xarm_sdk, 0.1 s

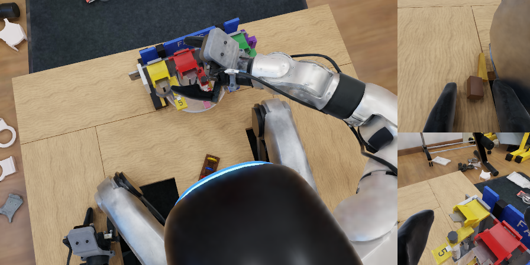R 353 -35 428, 57 75 -34, 79 -61 1, 85. L 191 261 188, 90 -22 -39, -24 -97 0, 37. Camera 118 34 942, 21 -9 -97, -38 -92 0
right.set_servo_cartesian([352.5, -35.4, 427.6, 178.5, -70.3, 54.0])
right.set_gripper_position(849)
left.set_servo_cartesian([191.0, 260.8, 187.5, -179.8, -67.1, -13.7])
left.set_gripper_position(371)

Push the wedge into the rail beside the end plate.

left.set_servo_cartesian([194.9, 258.4, 184.6, -179.6, -66.8, -14.0])
left.set_gripper_position(365)
